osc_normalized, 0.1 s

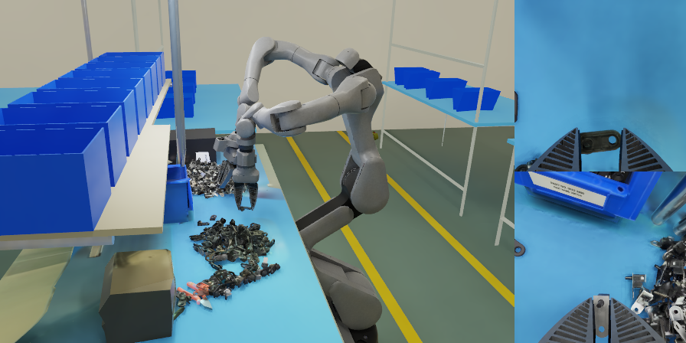R 499 -136 86, 36 1 -93, 36 -93 13, 16. L 408 74 68, 1 -4 -100, -99 16 -1, 44. Camera 548 1782 841, -10 -93 -34, -99 11 0

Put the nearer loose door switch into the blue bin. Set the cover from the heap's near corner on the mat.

[0.015, 0.003, 0.013, 0.007, -0.014, 0.003, 0.99, 0.014, -0.030, -0.005, -0.010, 0.000, 0.005, 0.46]
